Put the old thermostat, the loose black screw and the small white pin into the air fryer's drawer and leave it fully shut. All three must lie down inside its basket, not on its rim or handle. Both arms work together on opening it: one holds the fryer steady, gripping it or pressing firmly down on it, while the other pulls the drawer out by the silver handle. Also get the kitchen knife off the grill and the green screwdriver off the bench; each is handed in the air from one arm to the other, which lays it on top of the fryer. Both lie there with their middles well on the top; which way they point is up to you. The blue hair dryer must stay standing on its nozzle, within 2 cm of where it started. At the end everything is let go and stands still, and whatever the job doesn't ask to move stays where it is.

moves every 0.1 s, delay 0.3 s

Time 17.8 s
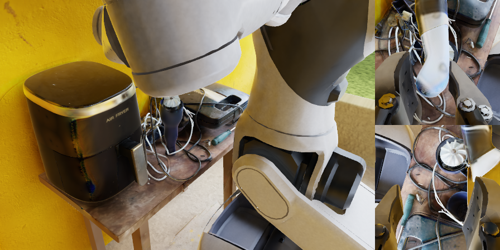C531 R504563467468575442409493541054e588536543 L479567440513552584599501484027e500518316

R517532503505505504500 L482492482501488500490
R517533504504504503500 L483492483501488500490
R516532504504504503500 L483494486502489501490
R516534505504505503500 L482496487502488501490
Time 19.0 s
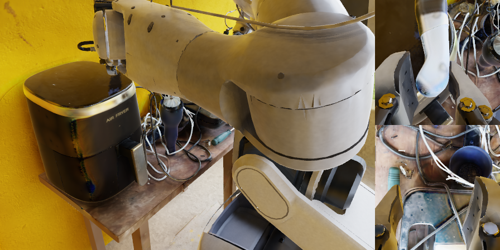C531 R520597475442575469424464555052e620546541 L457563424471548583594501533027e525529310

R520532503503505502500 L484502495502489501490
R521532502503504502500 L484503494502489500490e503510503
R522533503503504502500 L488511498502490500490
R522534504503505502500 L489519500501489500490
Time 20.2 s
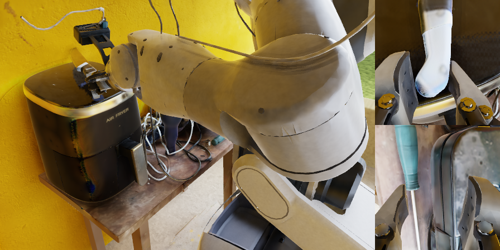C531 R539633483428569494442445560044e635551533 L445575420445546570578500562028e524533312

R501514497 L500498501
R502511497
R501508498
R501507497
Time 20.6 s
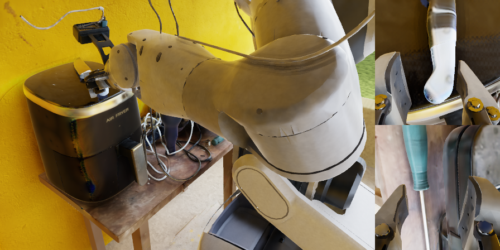C531 R539639483427568496444443560044e634554533 L444574420444545570578500562042e524534312

R501506497
R501505497500500501500
R500505497e502506495
R501506496
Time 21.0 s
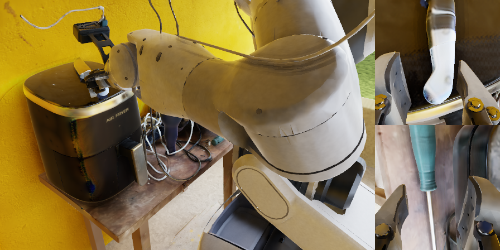C531 R540642484427568496444443560044e634556532 L444574420444545570578500562042e524534312

R500504498
R499501498
R499499498
R499499498
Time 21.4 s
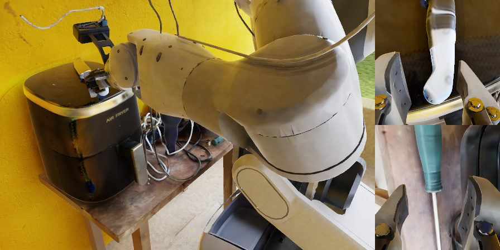C531 R540644483427568496444443560044e634557531 L444574420444545570578500562042e524534312

R499499498
R499499498
R499499498
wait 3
R493508498500502500483
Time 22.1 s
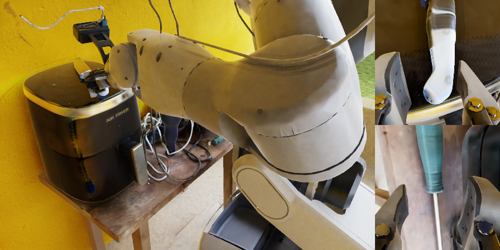C531 R540644483426568496444443560044e633558530 L444574420444545570578500562042e524534312

R486517496500503500483
R488517498500502500490
R492512501
R493509502
R492508501
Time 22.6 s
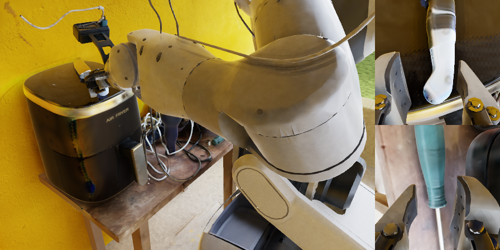C531 R536648481426567498446442562028e630562529 L444574420444545570578500562042e524534312

R495506501
R499504501
R502503500501500499491
R504502499501500499491
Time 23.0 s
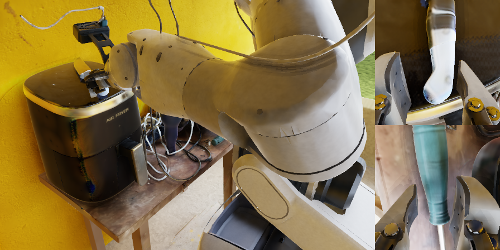C531 R533651481426567498446442562028e628564528 L444574420444545570578500562042e524534312

R505502497500500499476
R507503496499500499480
R508505497499500498488
R509505497500500498489
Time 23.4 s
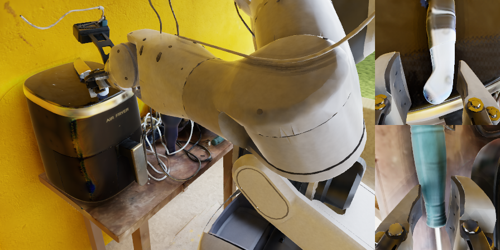C531 R533650481425566499447441561013e628565527 L444574420444545570578500562042e524534312

R512483494495500492489
R515461492490499485490
R503465498494500493500
R495483503
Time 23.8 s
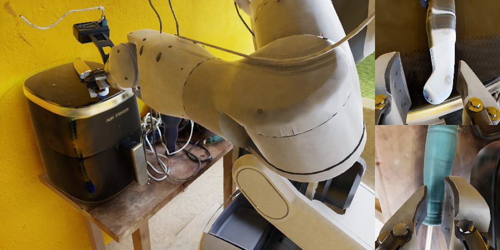C531 R536649479429571496444447563005e629563528 L444574420444545570578500562042e524534312

R500500500
R500500500
hold
hold
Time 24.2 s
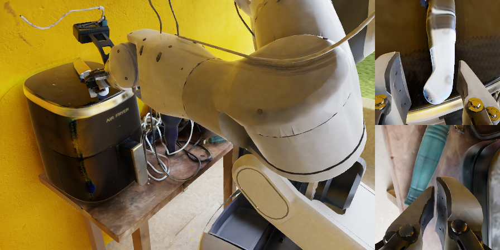C531 R537640479434575493441454566000e631558531 L444574420444545570578500562042e524534312

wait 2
R502504501497507499540
R504507501494514498540
R505509498493515497529
R504509498494514497509
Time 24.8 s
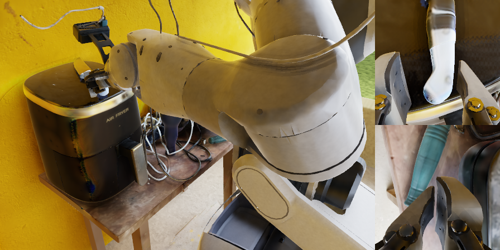C531 R537640479434574494444455569011e630559530 L444574420444545570578500562042e524534312

R503507499496511498500
R503507500496510498500
R504507500495511497500
R503507500496511497500
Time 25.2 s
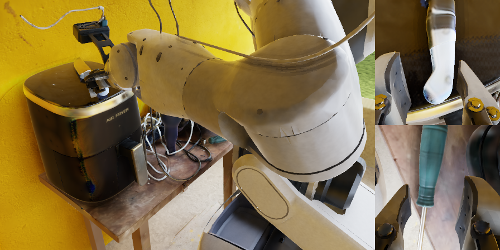C531 R538643478436577502459464584039e630563528 L444574420444545570578500562042e524534312

R501504499498506499500
R501502499
hold
hold
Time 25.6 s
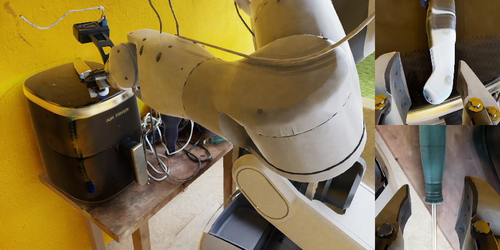C531 R539645478438578506468469589039e630565526 L444574420444545570578500562042e524534312

hold
R500503502499500499492
R498506503499499499492
R497506504500499500495
R497506504
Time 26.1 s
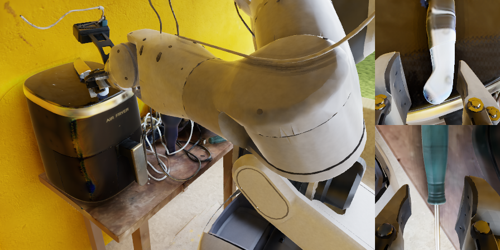C531 R539645478439579505468470590037e630566526 L444574420444545570578500562042e524534312

R497506502499499500500
R497507502
R498504503
R497504501
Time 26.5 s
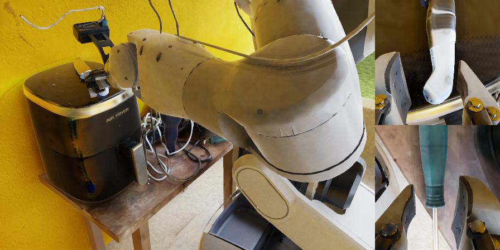C531 R538648479439579503467471590032e629566526 L444574420444545570578500562042e524534312

R495504500
R495505500
R496503500
R496504500
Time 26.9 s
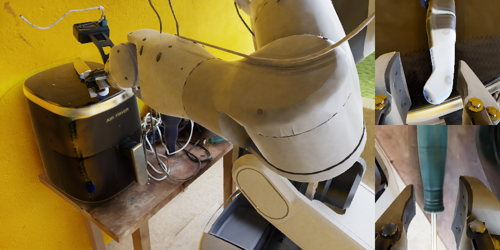C531 R537650480439579503466471589032e629566526 L444574420444545570578500562042e524534312

R495505500
R495505500
R496503500
R498502500
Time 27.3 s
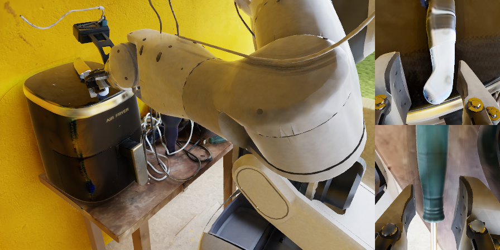C531 R536652480439579503466470589032e628567525 L444574420444545570578500562042e524534312

hold
R500502500500499499468
R500501500500499499468
R499500500500500500481
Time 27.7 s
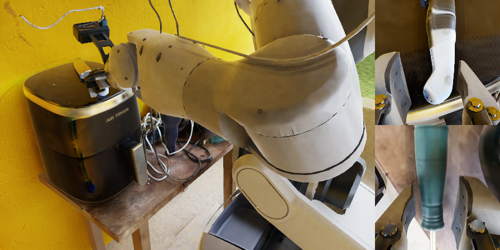C531 R535653480439579503466470589026e627568525 L444574420444545570578500562042e524534312

R500500500500500500481
R500500500500500500481
hold
hold
